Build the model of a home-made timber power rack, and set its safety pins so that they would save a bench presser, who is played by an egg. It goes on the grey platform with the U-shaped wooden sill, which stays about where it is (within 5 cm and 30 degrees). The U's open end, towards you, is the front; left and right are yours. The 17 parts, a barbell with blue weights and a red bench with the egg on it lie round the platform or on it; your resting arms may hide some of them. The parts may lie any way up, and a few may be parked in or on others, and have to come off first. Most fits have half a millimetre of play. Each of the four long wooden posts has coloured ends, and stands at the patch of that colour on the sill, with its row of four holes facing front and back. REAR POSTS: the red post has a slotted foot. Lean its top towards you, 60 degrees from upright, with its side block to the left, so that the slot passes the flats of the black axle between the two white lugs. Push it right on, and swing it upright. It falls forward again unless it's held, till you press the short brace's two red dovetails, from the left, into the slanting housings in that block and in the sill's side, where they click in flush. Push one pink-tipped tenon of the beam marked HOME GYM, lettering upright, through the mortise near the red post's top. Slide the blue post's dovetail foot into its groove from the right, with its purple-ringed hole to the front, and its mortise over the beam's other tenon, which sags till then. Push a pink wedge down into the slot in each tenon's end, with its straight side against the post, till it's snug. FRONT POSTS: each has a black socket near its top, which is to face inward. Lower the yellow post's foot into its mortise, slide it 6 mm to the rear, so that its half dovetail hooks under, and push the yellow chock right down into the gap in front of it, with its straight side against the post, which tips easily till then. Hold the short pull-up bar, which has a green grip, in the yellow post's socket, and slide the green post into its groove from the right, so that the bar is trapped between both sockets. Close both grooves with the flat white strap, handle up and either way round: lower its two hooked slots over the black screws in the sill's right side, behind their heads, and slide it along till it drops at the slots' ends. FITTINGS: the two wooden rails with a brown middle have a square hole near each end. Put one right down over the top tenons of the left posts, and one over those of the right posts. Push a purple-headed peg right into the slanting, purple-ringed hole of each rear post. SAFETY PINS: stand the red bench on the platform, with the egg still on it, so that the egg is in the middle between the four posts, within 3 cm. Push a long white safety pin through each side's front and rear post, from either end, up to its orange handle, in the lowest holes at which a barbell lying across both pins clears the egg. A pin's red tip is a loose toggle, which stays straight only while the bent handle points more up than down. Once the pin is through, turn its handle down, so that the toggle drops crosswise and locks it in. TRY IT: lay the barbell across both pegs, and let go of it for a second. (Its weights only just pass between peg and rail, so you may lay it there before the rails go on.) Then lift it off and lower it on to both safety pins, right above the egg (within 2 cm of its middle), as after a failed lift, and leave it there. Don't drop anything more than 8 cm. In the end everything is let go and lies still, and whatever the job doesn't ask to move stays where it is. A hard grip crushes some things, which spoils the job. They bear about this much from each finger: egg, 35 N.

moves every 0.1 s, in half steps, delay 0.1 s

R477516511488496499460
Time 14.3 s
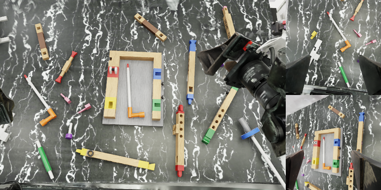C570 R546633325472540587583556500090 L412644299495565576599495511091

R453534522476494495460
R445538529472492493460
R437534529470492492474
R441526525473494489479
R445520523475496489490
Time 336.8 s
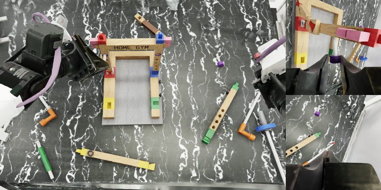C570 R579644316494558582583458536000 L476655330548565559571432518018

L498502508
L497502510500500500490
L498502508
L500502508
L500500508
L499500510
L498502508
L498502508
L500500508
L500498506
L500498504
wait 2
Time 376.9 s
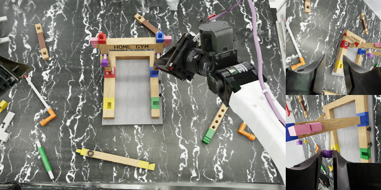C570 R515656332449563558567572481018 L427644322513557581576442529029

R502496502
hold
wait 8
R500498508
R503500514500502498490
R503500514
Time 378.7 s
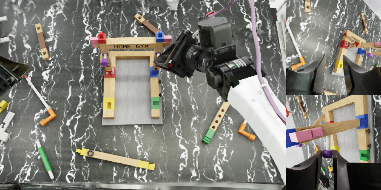C570 R515656335449565557568571481018 L427644322513557581576442529029

R503500518
R503500512
R503498512
R503500512
R503498512
R503498510
R503498510
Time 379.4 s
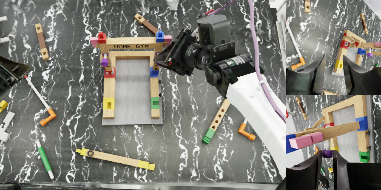C570 R515657336449565557568571481018 L427644322513557581576442529029

R502498508
R502498508
R502498508
R500498508
R500498508
R500498508
R500498508
R502498508
R500498508
R500498506
R500498506
R500500504502502500514 L485500525498500508540
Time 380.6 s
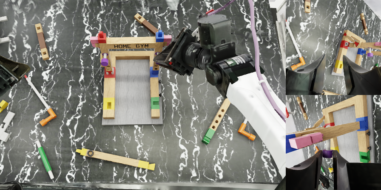C570 R514657336449564557568571481018 L427644322513557581576442529034

R500500502502500500512 L471500552499502514540
R500502500500500500510 L456496576497502522535
R495512476490496501500 L461486564503502520507
R490514470486494501500 L461486564505504522500
R490516470486494501500 L455478564509504526500
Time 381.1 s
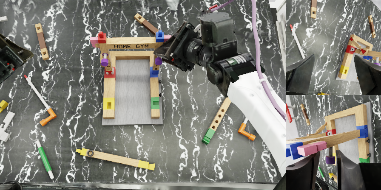C570 R516655340450561562567572483029 L423648330510563577579448532073

R490514470486494501500 L442478583509504528500
R490514470486494501500 L451484569507502524500
R490514470486494501500 L451494563505502524500
R492514470488494501500 L449494563505504526500
R493514472488496501500 L438494577505504528500
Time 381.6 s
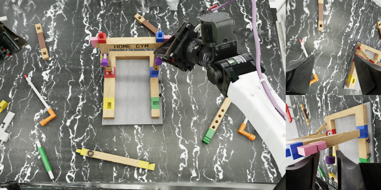C570 R516655340450561562567572483029 L415649342505565576585457530073

R493514474488496501500 L447494563505502524500
R498508470488496501500 L445502559503502524500
R506498470490496501500 L445502559503504526500
R510488469494498500500 L434502573505504528500
R509484476 L445502559505502522500
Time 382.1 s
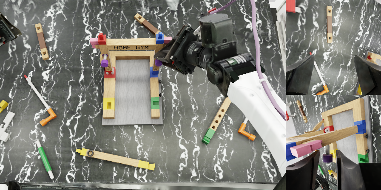C570 R516657337450565558568570480029 L406653353500567575590467530073

R509474476 L443508553503502522500
R513470475 L441508553503504524500
R517470473 L429510568503504526500
R515476477 L443508553503504522500
R519478475 L442516549501504522500
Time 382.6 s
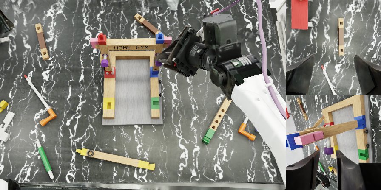C570 R517654334450564558568571480029 L396659363494569573593477529073

R523478471502496498500 L440518547501504522500
R526476467504496498500 L429518560501504526500
R523478471504496498500 L440514547501502522500
R531482470510494492500 L440522541499504522500
R540492466513490483500 L438524539499504522500
